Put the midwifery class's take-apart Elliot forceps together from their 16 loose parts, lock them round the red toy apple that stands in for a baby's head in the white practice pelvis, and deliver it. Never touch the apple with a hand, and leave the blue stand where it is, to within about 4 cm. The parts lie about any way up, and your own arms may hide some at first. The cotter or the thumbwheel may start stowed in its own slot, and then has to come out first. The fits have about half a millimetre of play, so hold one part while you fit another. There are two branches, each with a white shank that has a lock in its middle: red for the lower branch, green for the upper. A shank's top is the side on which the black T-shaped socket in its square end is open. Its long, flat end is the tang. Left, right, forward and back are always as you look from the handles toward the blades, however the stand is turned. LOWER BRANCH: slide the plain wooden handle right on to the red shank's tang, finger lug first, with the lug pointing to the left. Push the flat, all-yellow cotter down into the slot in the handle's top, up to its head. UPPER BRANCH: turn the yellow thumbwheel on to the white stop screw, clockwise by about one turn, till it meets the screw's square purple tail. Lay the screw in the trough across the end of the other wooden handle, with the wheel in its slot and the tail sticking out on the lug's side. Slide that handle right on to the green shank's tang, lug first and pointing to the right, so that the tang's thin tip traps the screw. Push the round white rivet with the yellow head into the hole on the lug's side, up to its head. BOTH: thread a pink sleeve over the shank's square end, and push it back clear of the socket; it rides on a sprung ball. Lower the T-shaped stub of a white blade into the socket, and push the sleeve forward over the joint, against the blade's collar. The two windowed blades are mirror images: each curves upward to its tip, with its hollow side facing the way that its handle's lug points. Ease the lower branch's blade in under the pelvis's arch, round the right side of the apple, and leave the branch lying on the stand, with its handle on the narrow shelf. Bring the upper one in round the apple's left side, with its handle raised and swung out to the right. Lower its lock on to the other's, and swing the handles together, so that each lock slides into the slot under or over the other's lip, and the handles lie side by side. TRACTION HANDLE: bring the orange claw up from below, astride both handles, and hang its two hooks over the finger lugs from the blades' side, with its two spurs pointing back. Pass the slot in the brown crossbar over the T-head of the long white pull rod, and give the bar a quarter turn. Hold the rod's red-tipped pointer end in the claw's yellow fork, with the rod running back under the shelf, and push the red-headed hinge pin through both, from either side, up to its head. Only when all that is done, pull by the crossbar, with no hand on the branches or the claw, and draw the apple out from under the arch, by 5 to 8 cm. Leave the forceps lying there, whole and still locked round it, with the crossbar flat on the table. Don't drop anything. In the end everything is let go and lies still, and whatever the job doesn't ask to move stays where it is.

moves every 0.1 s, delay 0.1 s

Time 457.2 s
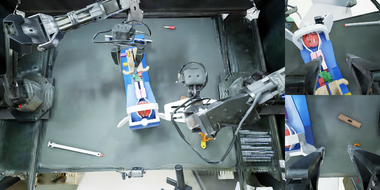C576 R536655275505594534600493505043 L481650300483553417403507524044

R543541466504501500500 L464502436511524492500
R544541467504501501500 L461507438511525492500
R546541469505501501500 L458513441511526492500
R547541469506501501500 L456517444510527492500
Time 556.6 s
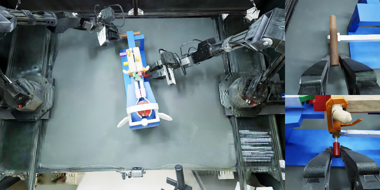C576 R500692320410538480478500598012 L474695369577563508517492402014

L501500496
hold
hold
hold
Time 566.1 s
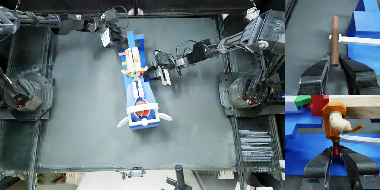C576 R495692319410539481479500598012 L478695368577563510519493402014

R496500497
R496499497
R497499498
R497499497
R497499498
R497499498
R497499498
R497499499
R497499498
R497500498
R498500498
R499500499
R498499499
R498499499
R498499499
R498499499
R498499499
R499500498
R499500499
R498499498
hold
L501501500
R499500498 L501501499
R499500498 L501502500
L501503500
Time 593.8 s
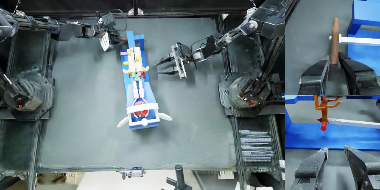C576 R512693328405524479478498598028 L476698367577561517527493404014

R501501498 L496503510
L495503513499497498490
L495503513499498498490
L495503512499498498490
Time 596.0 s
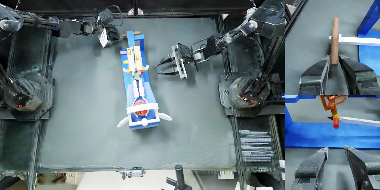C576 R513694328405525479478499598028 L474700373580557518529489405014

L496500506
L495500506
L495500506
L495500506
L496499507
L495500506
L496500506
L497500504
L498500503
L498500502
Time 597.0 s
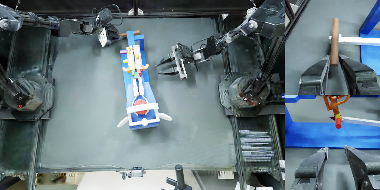C576 R513694328405525479478499598028 L473700374580557519530490405014

L498500502
L498500503
L498500502
L498500503
L498499503
L498501502
L498500503
L498500503
L497500507
L496501511499499499490
L496502514
L495502517
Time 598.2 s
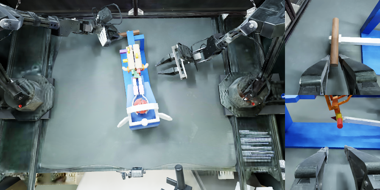C576 R513694328405525479478499598028 L473700376580557518530489405014

L495501517
L495502516499499500490
L496502516
L496502516
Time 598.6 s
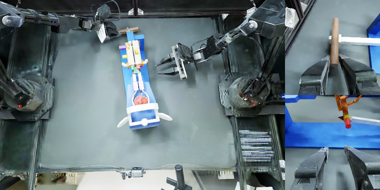C576 R513694328405525479478499598028 L472701380580557518530487406014

L496502516499499500490
L495502516
L495501517
L495501517
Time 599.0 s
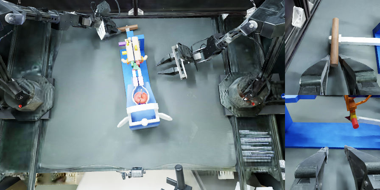C576 R513694328405525479478499598028 L471702384580557517530486406014

L496500513
L497500508
L498500506
L498500505
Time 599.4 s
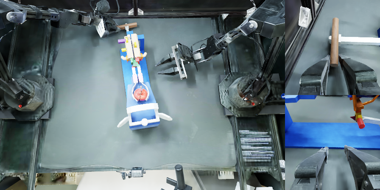C576 R513694328405525479478499598028 L470702386580557517530486406014

L497500504
L497499505
L497500504
L497500504
L497500505
L498499505
L498500504
L498500504
L497499505
L498500504
L497500505
L498500504
L497500505
L498500504
L498499504
L498500504
L497500507499499499490
L497500509
L496502511
L497502511
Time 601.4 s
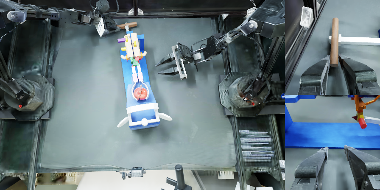C576 R513694328405525479478499598028 L470702388580557517531485406014

L497501511
L498501510500499499490
L498500508
L498500505
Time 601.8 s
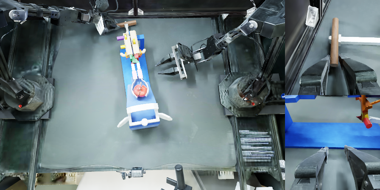C576 R513694328405525479478499598028 L469703390581556517531485406014

L498499504
L499499503
L499499503
L499499503
L499499503
L499500502
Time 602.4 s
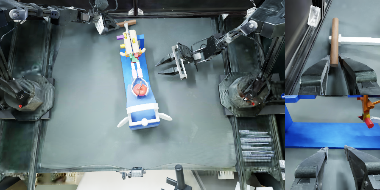C576 R513694328405525479478499598028 L469703391581556518531484406014

hold
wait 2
L501501499
L501502498
L501502498
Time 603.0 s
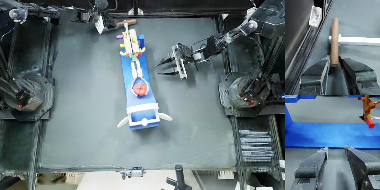C576 R513694328405525479478499598028 L469703391581556518532484406014

L501502497
L500502497
L500502497
L501501497
L501501497
L500502497
L500502497
L500502497
L500502497
L501501497
L501502497
L501502497
L501501497
L500502497
L500502497
L500502497499500501515
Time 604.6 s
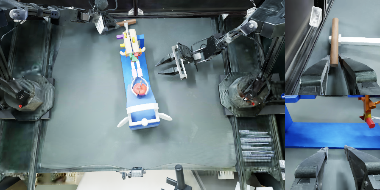C576 R513694328405525479478499598028 L469703391581556518532485406014

L500502497499500501515
L500502497499500501511
L502501495
L502501495
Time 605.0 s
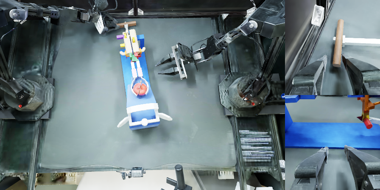C576 R513694328405525479478499598028 L468703392580557519533485407027

L502501495
L502501495
L502500495
L502500495
L502500495
L503500495
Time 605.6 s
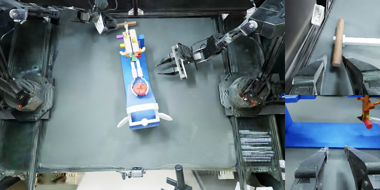C576 R513694328405525479478499598028 L468704392580557519533485407027

L502500495
L502500496
L502500496
L502500496
L502500496
L501500497
L502500496
L502500496
L502500496
L502500496
L502500496
L501500497
L501500497
R502492503500500500511 L499494497
R504483506500500500511 L496488498
R506475509500500500507 L493481499
R508472511 L491474500
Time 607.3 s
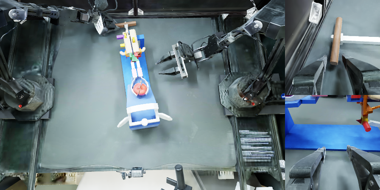C576 R513689329406525478477499597039 L468702390580558517532483407027

R509471512 L485468498
R509472511 L480464493
R509471512 L478461488502500499514
R508471511 L476461485502500499514
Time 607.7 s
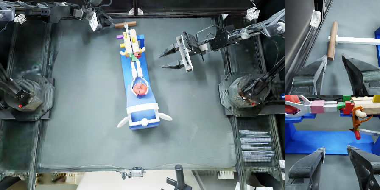C576 R517679332406525478477500597039 L462692387580557517532483407032

R507470513 L475463481502501499508
R506469514 L475464480
R505470514 L475467478
R505472514 L474467478
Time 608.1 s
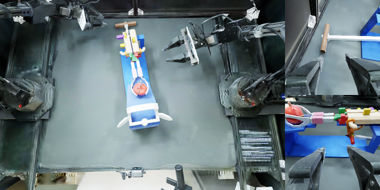C576 R520670335406525478477501597039 L454680379581556517531484406040

R502481511 L477471479
R500490508 L479475481
R498495506 L487486489
R498495505 L493495496
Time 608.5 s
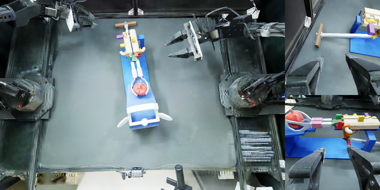C576 R521666337406525478477500597039 L448672373581556517531484406040

R498496505 L497499500
R498496505 L498500501
R498496505 L498500501
R498496505 L498500502
R498496505 L498500502
R498496505 L498500502
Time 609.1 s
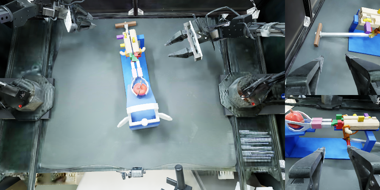C576 R520666337406525478477500597039 L447671372581556517531485406040

R499497504 L498500502
R499498502 L498500502
R500499502
hold
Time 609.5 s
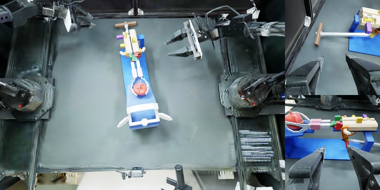C576 R520665337406525478477499597039 L447671372581556518531485406040

hold
hold
hold
hold
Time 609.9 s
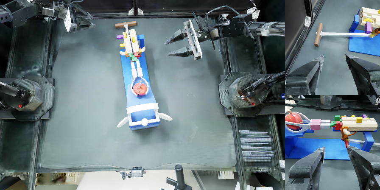C576 R520665338406525478477499597039 L447671372581556518531485406040

hold
hold
hold
hold
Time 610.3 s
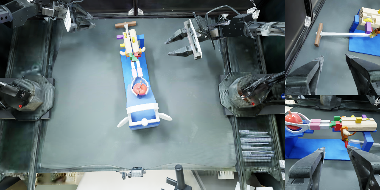C576 R520665338405525478478499597039 L447671372581556518531485406040

hold
hold
hold
hold
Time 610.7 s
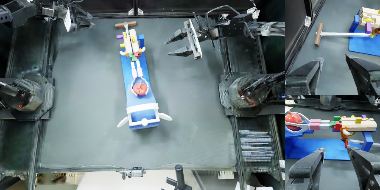C576 R520665338405525478478499597039 L447671372581556518531485406040

done
